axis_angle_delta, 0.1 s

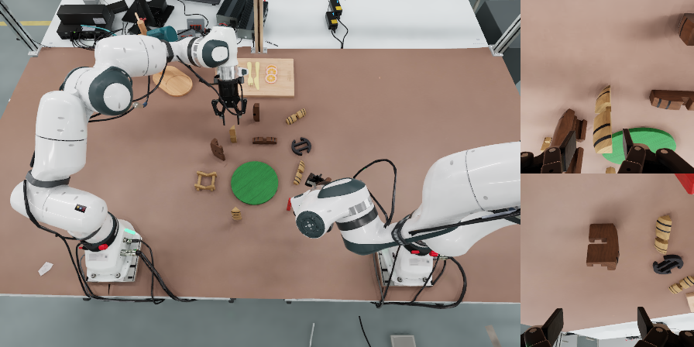R 146 -249 204, 63 -34 -70, 48 87 1, 82. L 455 113 107, -56 -3 -83, 7 -100 -1, 54. Camera -281 -27 1123, 44 2 -90, 2 -100 -1

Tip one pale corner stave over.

right position: 0.0 0.0 0.0; rotation: -0.89 -0.40 0.23 0.2; gripper: 8.2
left position: -0.7 -0.2 -1.2; rotation: -0.37 -0.86 0.35 1.0; gripper: 5.4
